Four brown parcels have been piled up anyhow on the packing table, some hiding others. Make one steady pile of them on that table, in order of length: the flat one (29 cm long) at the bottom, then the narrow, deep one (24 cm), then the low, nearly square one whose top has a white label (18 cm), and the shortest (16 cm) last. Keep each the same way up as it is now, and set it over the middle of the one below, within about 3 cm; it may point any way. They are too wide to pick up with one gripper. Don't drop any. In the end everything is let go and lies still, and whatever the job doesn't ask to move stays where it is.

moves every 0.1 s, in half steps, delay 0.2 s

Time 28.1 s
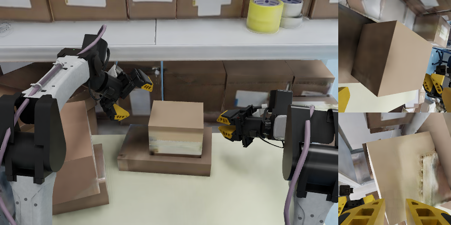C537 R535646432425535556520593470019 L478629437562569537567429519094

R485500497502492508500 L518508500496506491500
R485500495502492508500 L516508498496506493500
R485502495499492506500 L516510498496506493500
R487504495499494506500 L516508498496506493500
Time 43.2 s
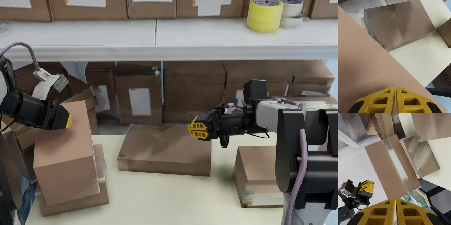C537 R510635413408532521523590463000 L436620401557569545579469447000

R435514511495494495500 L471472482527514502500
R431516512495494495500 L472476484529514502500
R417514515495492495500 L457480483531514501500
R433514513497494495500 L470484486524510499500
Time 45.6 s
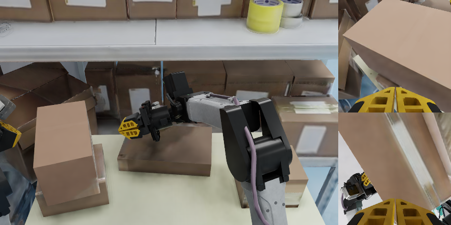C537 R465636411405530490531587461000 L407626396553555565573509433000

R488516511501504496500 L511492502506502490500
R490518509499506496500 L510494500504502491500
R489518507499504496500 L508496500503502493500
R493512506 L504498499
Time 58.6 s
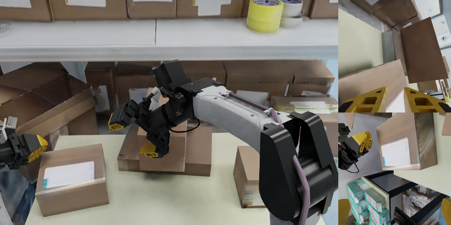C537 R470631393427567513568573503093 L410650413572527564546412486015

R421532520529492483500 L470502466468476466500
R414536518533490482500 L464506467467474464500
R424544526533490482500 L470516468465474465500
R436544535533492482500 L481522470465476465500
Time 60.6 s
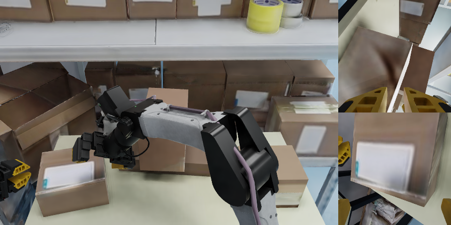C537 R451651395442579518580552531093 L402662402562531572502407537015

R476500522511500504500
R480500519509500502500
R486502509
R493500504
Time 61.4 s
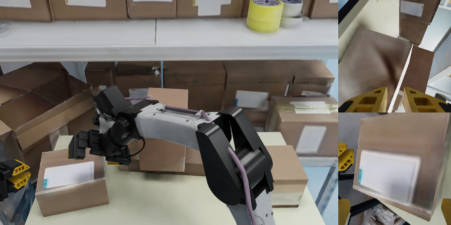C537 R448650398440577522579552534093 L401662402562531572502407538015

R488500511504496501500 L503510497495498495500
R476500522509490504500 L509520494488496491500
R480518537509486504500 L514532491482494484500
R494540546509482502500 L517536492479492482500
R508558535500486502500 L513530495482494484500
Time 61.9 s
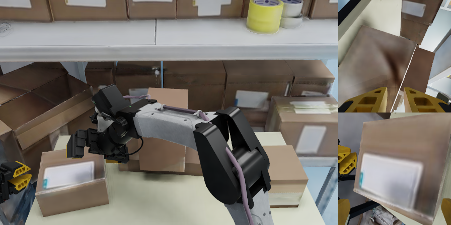C537 R445651401439576523577551538093 L402664400562531572498409541015

R514564525493488506500 L510524500485496489500
R513552513490492510500 L505516505490498492500
R508550500488494511500 L507514503492498494500
R493544487489494507500 L522514505495500495500
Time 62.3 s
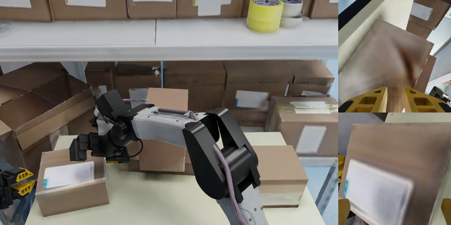C537 R445658406437575521575550543093 L403667399561533572491413548015

R478538483489496505500 L535514510
R472520478492492508500 L535506510497502495500
R469500472491488514500 L525494511501504494500
R455474465495482522500 L516488509503504493500
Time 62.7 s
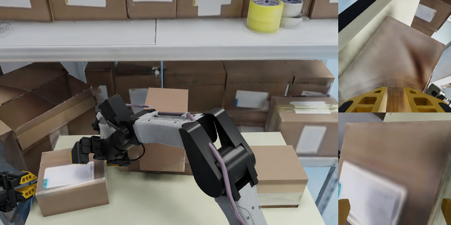C537 R444663406436574519574552543093 L408670399562533571487415551015

R443460456496478528500 L526486504501508487500
R445460457496478528500 L526486504502508489500
R445462457496478526500 L526486504504508489500
R447462457496478526500 L526486504504508489500
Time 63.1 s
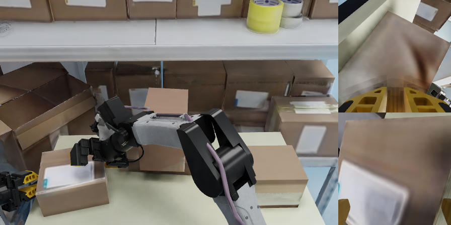C537 R444663406435574519573553543094 L408670399562533571487415551015

R447462457496478526500 L526486504504508489500
R448446454493478524500 L528468504501508485500
R450428452493478524500 L531448501500508482500
R455410449491478523500 L531424499499508480500
R459392446488480519500 L534404498499508480500
R464370441486480518500 L536380496501508477500
R468354433486480518500 L541366493499508476500
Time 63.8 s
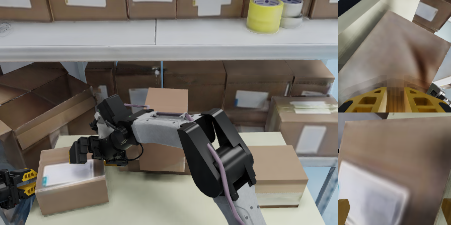C537 R443660407435574519573553543094 L407665399562535571487416553016

R470378433486480518500 L541396493499508476500
R475364428486480520500 L545388490499508476500
R481344424485480522500 L548378487498508474500
R477354427487480524500 L545394492500508475500
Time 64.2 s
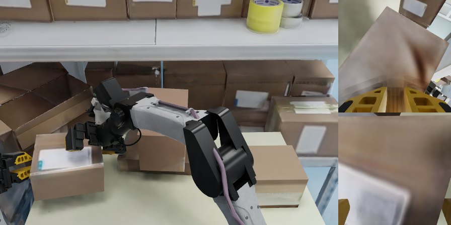C537 R443650407437575518574552543094 L408651399562535570487416553016

R472376433489480525500 L540418495503508479500
R484368430488480527500 L550414495501510477500
R492342430487480532500 L557388497501510477500
R489346435489480533500 L552392502506510480500
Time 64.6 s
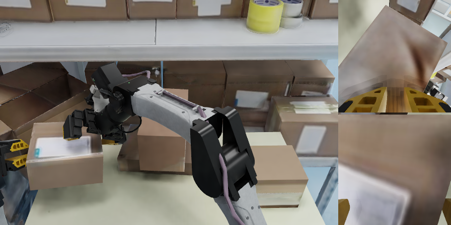C537 R445640406437576517574552542094 L409640398562535570486417554016

R484370438491480533500 L549414501506510482500
R500366436489482533500 L563414504503512479500
R517348439488482538500 L575398514503514477500
R511350440490482537500 L569400513506514480500
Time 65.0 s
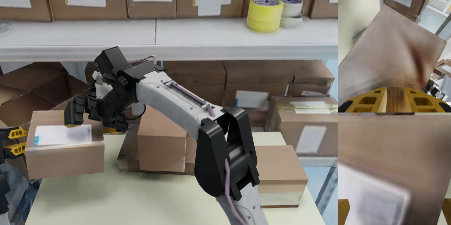C537 R447630406435574518573554541094 L411630398563535570488416552016

R496362437492480539500 L557416507508512482500
R508358437493480541500 L564416512508514482500
R532352443489482543500 L585406521508518482500
R526362445491482541500 L581408520511520485500
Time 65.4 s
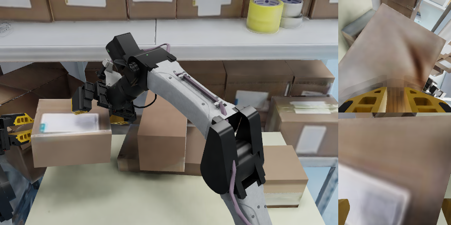C537 R452621407432571519571558539094 L416621400564534569489415552016

R535352447493482543500 L587398523516522488500
R508372435494478538500 L561422517514516489500
R523372441493480541500 L575422522512518489500
R534376445493480541500 L586422525512522489500
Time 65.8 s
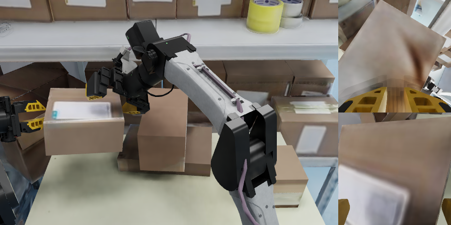C537 R462612411428566521569563535094 L425613404569531565490415552016

R546370450494482545500 L599416530515526493500
R530378444495480542500 L582424524517522494500
R527382440497478542500 L578430527515520494500
R528390442495478540500 L581432531515520494500
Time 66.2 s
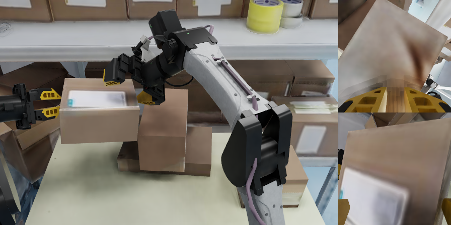C537 R473605415425561525566569531094 L436607408575529560492415552016

R517404441494476536500 L570438527516518496500
R525406447494478538500 L579436531518520496500
R527404447494476538500 L580440537516520496500
R515410441494476536500 L569446533516518496500
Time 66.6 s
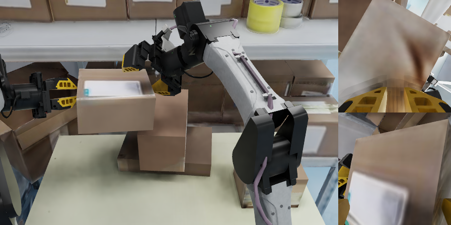C537 R481600419422556527562573528094 L444603411578528556493415552016

R522408446496476538500 L575450540516520496500
R524414451496476538500 L577462550514518497500
R514418445498474535500 L566470546512516497500
R518420455498476537500 L573474551514516497500
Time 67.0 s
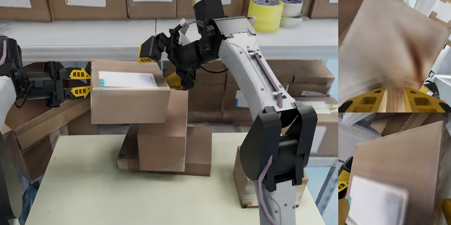C537 R490597423419551530558577525094 L453598415581526552495414550016

R520430461496474538500 L577474556514516497500
R513436460498474537500 L570472556516516498500
R516444474500476537500 L579478560518518498500
R515460484500476537500 L580484564520518497500
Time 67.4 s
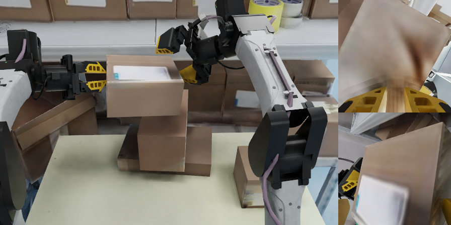C537 R501592426417544534554581525094 L462598420585525547497414551016

R514470489500476535500 L582486563522516497500
R509498494499478531500 L579508560522518497500
R501520498498478529500 L574528553520518497500
R488522491498476525500 L562526545520516497500
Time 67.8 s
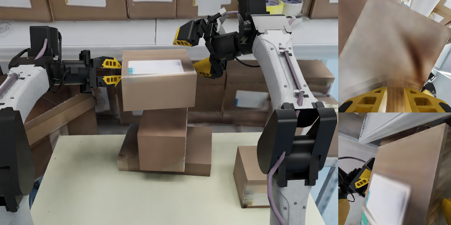C537 R510591431416538538549583527094 L470600428587524543499413550016

R478518476499476523500 L553538535518514498500
R470518466501476522500 L543546525518512498500
R465532457495476522500 L537554516514510497500
R465520446494476520500 L536558514512510497500
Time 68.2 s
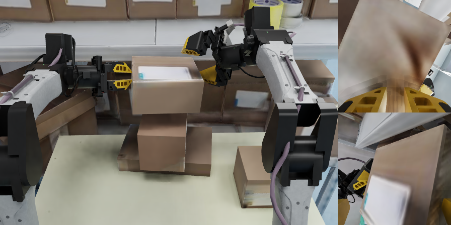C537 R513603437415537539548584525094 L473607432588523541500412548016

R466482442501478520500 L536546512510510498500
R468474442500478518500 L535540510508510498500
R472492443490482517500 L529548512500508500500
R478510448480486513500 L524562513494504499500
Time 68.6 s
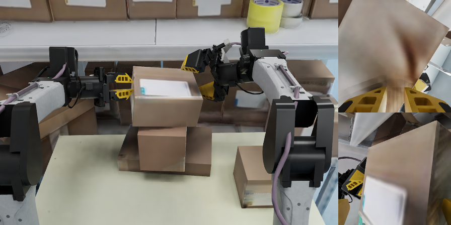C537 R513612437415536537547585524094 L474613433588522542500412547016

R492512457479492509500 L511558520492498502500
R506516466481498506500 L498552527495492503500
R514510472482500504500 L491538531497492505500
R524504478484504504500 L481534531497490505500
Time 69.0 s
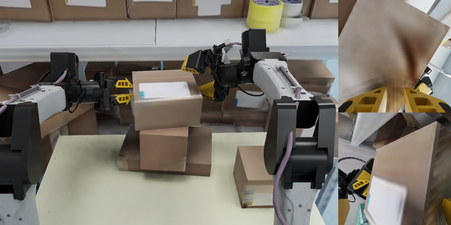C537 R513612437414535538546585525094 L473617433588524542500413550016

R528492477488502503500 L480530527497492505500
R529488475491500504500 L476528522497494503500
R543494472489500505500 L473532500504496507500
R559498470487504507500 L465536483513498511500
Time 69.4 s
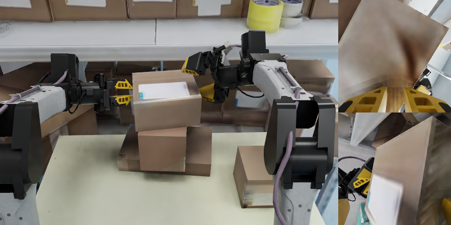C537 R513613436414536537546585524094 L473618433587525542500414551016

R577506468485508507500 L465540457524502515500
R578512466484510510500 L470522443533504517500
R568516458482508510500 L477496444541506517500
R548506458486504509500 L484480467540506513500
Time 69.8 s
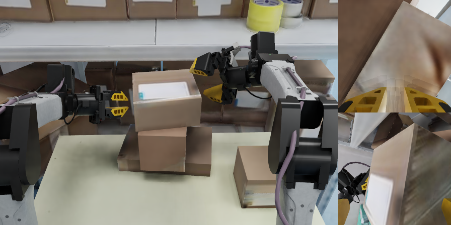C537 R521615437415535540546586521094 L468628427586529543503414551016

R540494458490502509486 L488484476538506512500
R535490457492502508486 L492492481533504511500
R537494457490504509492 L494494481531504509500
R538496458488504509500 L495488487531504509500
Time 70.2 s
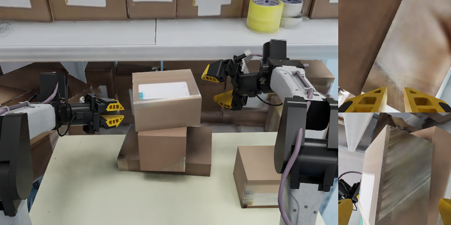C537 R527618436416535541545588517081 L467628420585529544509410542016

R534496461490504509500 L494482491533504509500
R530494462490504509500 L492484494530502507500
R528496461490504509500 L494486493528502508500
R528492463492502508500 L492486494528502506500
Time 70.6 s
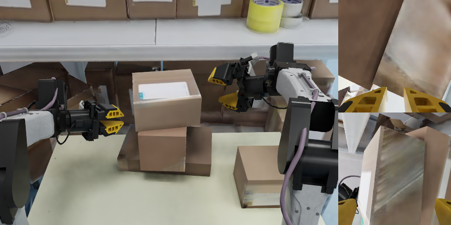C537 R531620435417535542544588514080 L468629416585529544513407536016

R527488465494502508500 L493484497526502506500
R521486466494502508500 L492484502524500505500
R515486466492502508500 L492482508522500505500
R513486466492500508500 L492482510519500504500
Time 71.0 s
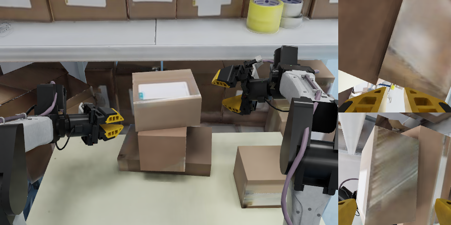C537 R533620434417535543544589513080 L468630414585528544514406532016

R511484469494500508500 L492482510519500504500
R511484469494500508500 L492482510517500502500
R510488471493500506500 L494484510515500503500
R505494478493500504500 L497488505511500502500
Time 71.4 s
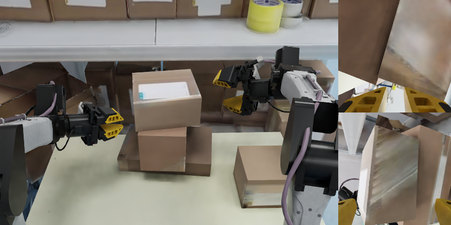C537 R534619433416534543543589513080 L467629414585527546515405529016

R501502487493500504500 L499492502506500501500
R499510494494500501500 L500494502
R500508498
hold
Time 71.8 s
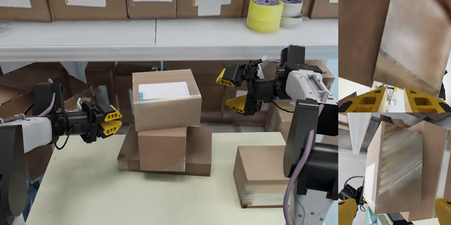C537 R534618430416533542541590511080 L467627415584525547516404523016

hold
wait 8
R524510499499504502500 L515510476508504506500
R548518493497508503500 L530518454517506512500
R569530488495512505495 L547522436527510518500
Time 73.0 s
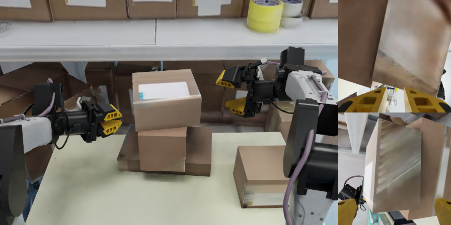C537 R535618430416533542541591510080 L467628415585526547516404523016

R574536481494514508495 L555518438536510524500
R557530479494510510500 L546512459538506524500
R553522480496508511484 L546516467541504525494
R555514481500508510484 L549522470541502527494
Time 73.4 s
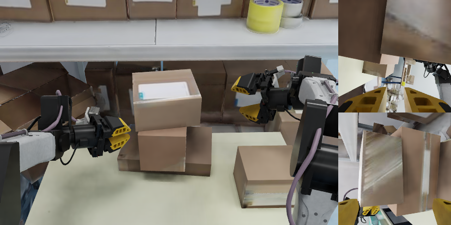C537 R548625428420534549540592500075 L475631402587527542523404513016

R549512481502508510492 L544522476536500524500
R555520479500510510480 L547520481541502525500
R559522480500512510480 L550518486543502525500
R550514486504508507489 L545516492538500524500
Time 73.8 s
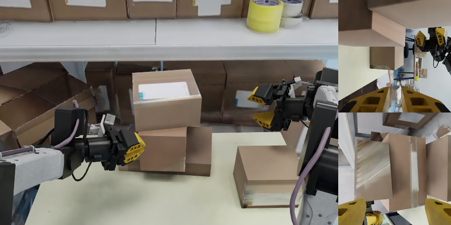C537 R557629425422533553535593494050 L484635394587529540533405498010

R557516487504510507483 L552518494540502524489
R560520486504510507483 L555516500545502525489
R551526488500508510492 L550514503540502522500
R557534487498510511494 L555520506540502522500
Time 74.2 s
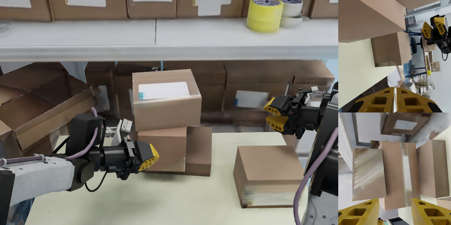C537 R567631423426531560533594491023 L494638389587531538540411481000

R558544487495510513495 L558530513538502524500
R551548488495510513500 L553534517534500523500
R555558487491510516500 L560536519534502523500
R552560486491510516500 L566528526540502522500
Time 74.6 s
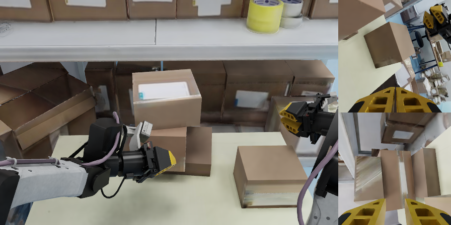C537 R578632421431530566531595489018 L505641385588533535545418465000

R549556489493508516500 L564520530539502520500
R548556485493510516500 L572514535541504519500
R543558482493510516500 L575510542545504518500
R537558483493508516500 L573512543543504517500
